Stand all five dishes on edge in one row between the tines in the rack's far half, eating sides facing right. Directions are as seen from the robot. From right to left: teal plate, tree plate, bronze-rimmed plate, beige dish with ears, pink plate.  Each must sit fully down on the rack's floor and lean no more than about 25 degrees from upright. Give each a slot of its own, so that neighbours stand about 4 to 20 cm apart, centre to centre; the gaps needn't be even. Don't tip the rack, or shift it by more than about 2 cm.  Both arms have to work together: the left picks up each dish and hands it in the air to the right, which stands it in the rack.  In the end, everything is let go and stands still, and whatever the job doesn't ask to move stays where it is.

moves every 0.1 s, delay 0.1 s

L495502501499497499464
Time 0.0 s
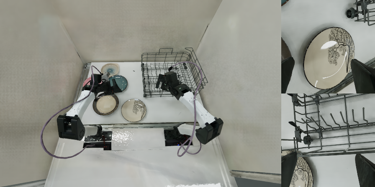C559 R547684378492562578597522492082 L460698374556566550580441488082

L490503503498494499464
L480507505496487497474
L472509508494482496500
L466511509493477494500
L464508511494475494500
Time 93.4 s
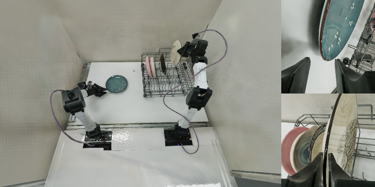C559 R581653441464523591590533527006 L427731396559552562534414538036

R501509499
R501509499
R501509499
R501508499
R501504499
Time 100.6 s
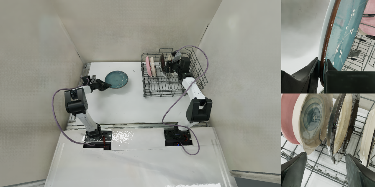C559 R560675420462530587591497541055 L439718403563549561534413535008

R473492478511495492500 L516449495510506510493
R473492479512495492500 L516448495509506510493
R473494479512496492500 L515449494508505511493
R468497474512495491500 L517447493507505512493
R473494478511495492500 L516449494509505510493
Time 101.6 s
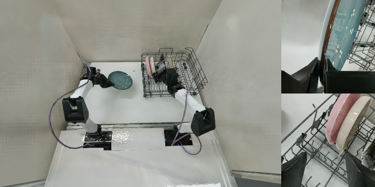C559 R533677401450523583579472555055 L449701393550571550562430537008

R474494483512497493500 L511454495509503507493
R468497478513496493500 L511455495509503508493
R474497482511497494500 L511457497510503505493
R476497482511497495500 L508460500511502502493
R476496482512498495500 L505464504512502500493
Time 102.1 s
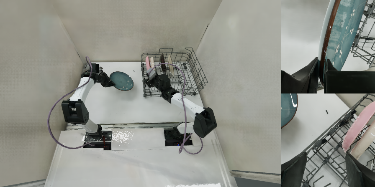C559 R520679394445521581570460559055 L453696389543578545570439537008

R470498478512496494500 L503467507513501499493
R475498481511497495500 L505467509514501498493
R476498483511498495500 L505465511514502497493
R476501483511498494500 L506465511515502497493
R469506478511496493500 L506466511514502496493
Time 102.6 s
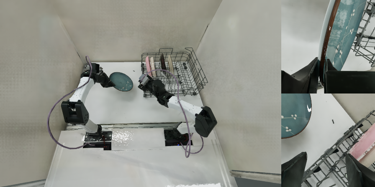C559 R508678385440516578563449559055 L452695388541579545572441538008

R474509482508497494500 L506473509512502497493
R475510483509497493500 L506484508508502497493
R474509483510498493500 L506495506503502497493
R468509479511496492500 L504503503
R473509482509497494500 L502505502
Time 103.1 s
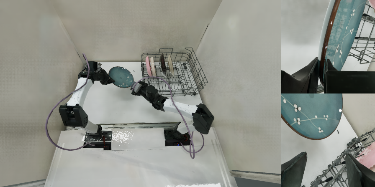C559 R496680377434514574553438558055 L453686390544572554571435529008

R473509487510497493500 L501506502
R474505491511498495500 L500506502
R471504491511497495500 L499506502
R471501491510497496500 L499505501
R478492495509498499500 L499503500
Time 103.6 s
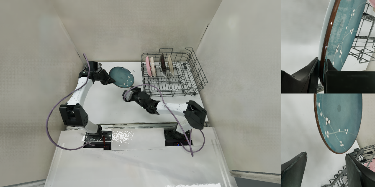C559 R484687370430516570540428557055 L454687390545572553570435529008

R481486499509499501500
R483485501508499502500
R483488502507499502500
R484491501506499501500
R486492500506499501500
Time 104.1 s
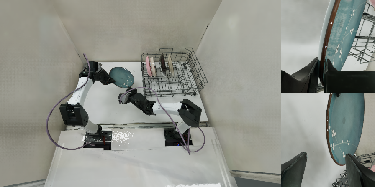C559 R478688370429514569536423553055 L454687391545572553570435529008

R486491499505499502500
R487491499505499502500
R487491500505499502500
R490490500504500502500
R492490500504500503500
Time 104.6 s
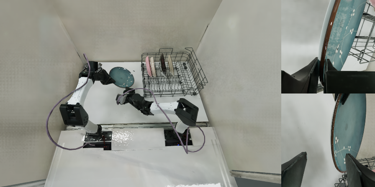C559 R474689370428514568533420551055 L454687391545572553570435529008

R494489500503500503500
R495490500503500503500
R495491500502501503500
R495491500502501503500
R496492500502500503500
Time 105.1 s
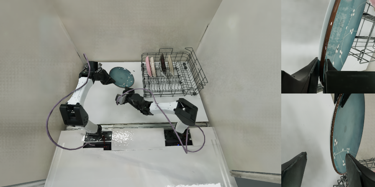C559 R473688370428512568533420550055 L454687391545572553570435529008

R498495500
R500497500
hold
hold
R501502500
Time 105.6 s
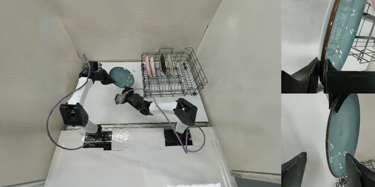C559 R472686370427509568535420548055 L454687391545572553570435529008

R501502500
R501502500
R501502500
R501502500
R501502500
R501502500
R494500501497502499500
R487497502495504499500
R482499509494504499500
R481504514494504499500
R488514518494503498500
R494519520495503498500
R497517519496502499500
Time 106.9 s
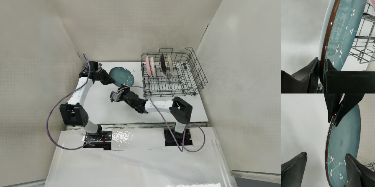C559 R466685372429511569536421549055 L454687391545572553570435529008

R499509516497501500500
R497503513497500502477
R495499511498499503477
R494500511498499503483
R495503511498499502500
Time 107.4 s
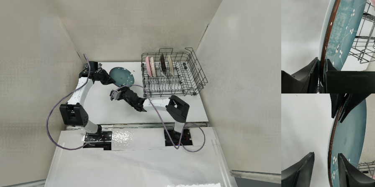C559 R466689377431514571535420550032 L454687390545572553570435529008

R495503511498500502500
R495501511498500503500
R495498509499499503500
R497497507499499503500
R497495505499499504500
